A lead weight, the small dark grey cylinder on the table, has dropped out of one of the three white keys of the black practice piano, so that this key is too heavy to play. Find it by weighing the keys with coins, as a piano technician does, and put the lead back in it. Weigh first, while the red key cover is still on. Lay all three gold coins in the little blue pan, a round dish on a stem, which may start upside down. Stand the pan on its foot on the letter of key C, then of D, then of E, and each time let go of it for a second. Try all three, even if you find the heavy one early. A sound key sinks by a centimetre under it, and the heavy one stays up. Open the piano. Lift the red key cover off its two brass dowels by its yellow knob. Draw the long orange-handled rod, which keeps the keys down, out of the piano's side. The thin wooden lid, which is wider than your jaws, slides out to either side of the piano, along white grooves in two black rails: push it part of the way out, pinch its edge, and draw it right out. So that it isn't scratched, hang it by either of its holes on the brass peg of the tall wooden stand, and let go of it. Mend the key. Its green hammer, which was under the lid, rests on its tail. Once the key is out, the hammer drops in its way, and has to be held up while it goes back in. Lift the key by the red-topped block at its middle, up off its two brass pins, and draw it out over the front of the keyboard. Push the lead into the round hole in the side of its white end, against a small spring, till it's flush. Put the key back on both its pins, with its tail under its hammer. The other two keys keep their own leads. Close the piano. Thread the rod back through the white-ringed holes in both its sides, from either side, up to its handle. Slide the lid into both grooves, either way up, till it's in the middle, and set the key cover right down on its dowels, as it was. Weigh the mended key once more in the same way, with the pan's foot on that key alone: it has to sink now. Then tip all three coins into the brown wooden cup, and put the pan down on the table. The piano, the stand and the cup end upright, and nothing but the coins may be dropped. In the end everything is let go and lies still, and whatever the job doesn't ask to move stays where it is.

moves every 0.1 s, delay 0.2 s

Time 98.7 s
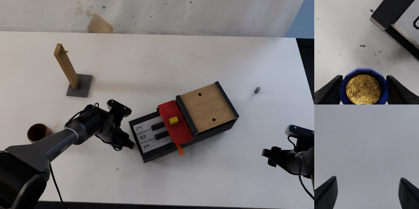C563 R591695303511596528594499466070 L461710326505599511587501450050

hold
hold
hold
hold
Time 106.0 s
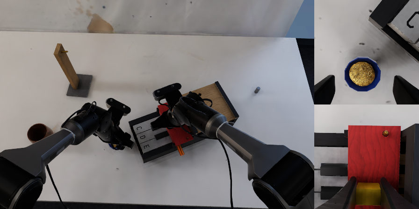C563 R508696338488595529593500538026 L461707325506599511587500450068

R497480495 L500497502
R498482496 L499497502
R499484496 L499496502
R499484496 L499496502
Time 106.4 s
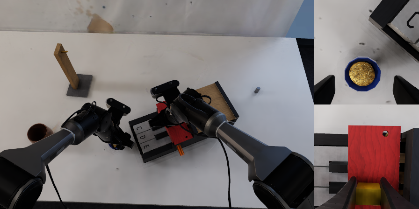C563 R507691337489595529592499539026 L461707325506599511587500450068

R499484497 L499497502
R499484497 L499497502
R499484497 L500497502
R500485497 L499497502
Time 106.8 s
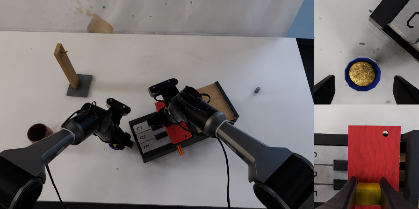C563 R506689337489595529592499539026 L461707325506599511587500450068

R501488497 L499497502
R501491498 L499497502
R502492498 L500497502
R502493498 L500497502
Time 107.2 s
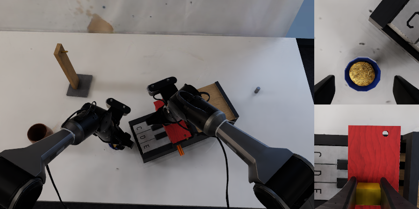C563 R505687337489595529592499539026 L461707325506599511587500450068

R502493498 L499497502
R502493498 L499497502
R502493499 L499497501
R502493498 L500498501
R501494499 L499498502
R501495499 L499498502
R501495499 L499498501
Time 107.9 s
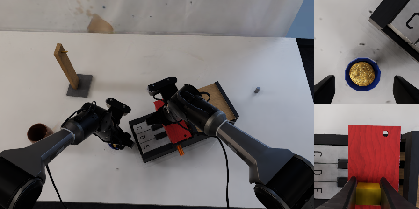C563 R505686336489595529592499539026 L462707325506599511587500450068

R501495499 L499498501
R501495499 L499498501
R501495499 L500498501
R501496500 L499498502
R501498500 L499498501
L500498501
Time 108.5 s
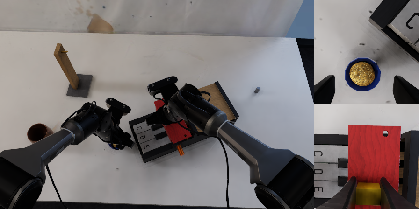C563 R505685336489595529592499539026 L462707325506599511587500450068

L500498501
L500498501
R513494495499502502490 L500498501
R526488490498504504490 L500498501
R528487488498504505490
R532490487498504506490
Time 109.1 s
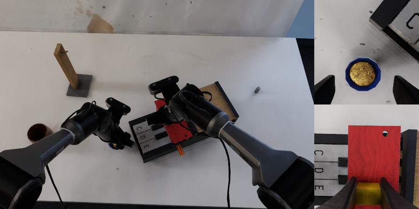C563 R507683335488595529593500538026 L461706325506599511587500450068

R535493485497504506490
R539493484497505507490
R526496491499503505490
R525498491499503505490
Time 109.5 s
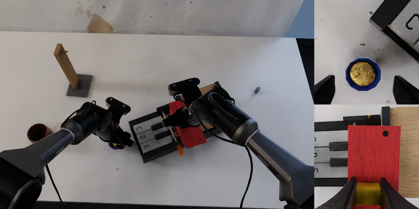C563 R518678330484595528594507532026 L461706325506599511587500450068

R529500488499504506490
R537500485499505507490
R526500490500504506490
R525503491500504506490
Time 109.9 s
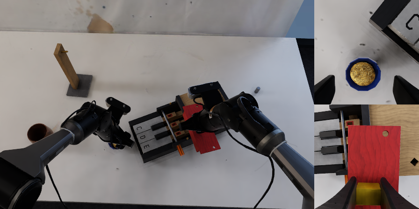C563 R528676325480594527595512527026 L462706326506599511587500450068

R529506489500505506490
R536508486499506507490
R525506491500504505490
R525509492500504505490
